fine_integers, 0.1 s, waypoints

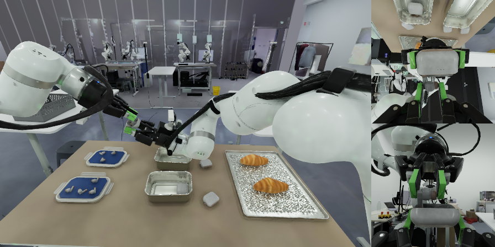R 461 172 297, -12 89 43, 99 14 0, 60. L 454 148 343, 10 -78 -61, 99 14 -1, 23. Camera -83 -43 575, 90 0 -44, 1 -100 1
46059,17227,29718,-7976,-9149,-12696,6009,45401,14812,34313,15408,17761,-7628,2327

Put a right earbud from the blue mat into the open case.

46064,17312,29653,-7956,-9112,-12711,1970,45200,15010,33713,15389,17730,-7583,0
